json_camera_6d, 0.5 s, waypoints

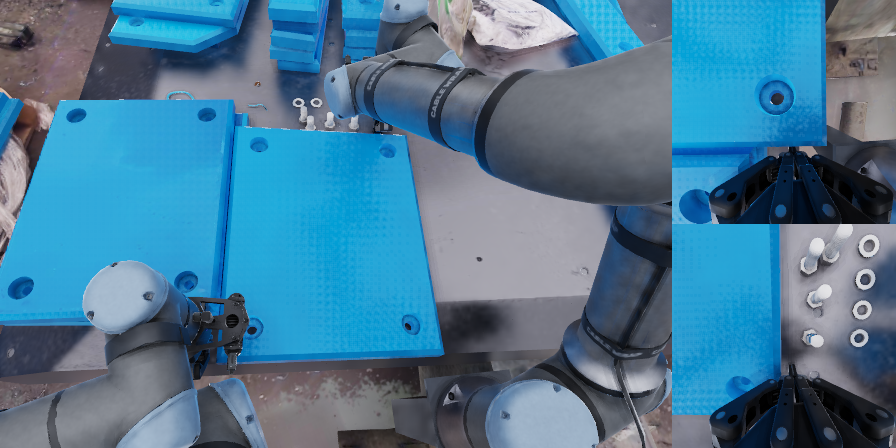R 98 -221 912, -5 46 89, -7 -89 45, 0. L -222 212 674, -1 45 89, 6 89 -45, 0. Camera 753, 5 -42 -91
{"right": {"position": [0.098, -0.221, 0.912], "rotation": [-0.996, 0.035, -0.078, -0.067, -0.889, 0.452], "gripper": 0.000}, "left": {"position": [-0.222, 0.212, 0.674], "rotation": [0.998, -0.047, 0.039, 0.059, 0.892, -0.449], "gripper": 0.000}}

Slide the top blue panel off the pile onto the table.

{"right": {"position": [0.096, -0.219, 0.911], "rotation": [-0.996, 0.035, -0.078, -0.066, -0.890, 0.452], "gripper": 0.000}, "left": {"position": [-0.212, 0.213, 0.675], "rotation": [0.998, -0.048, 0.038, 0.060, 0.890, -0.453], "gripper": 0.000}}
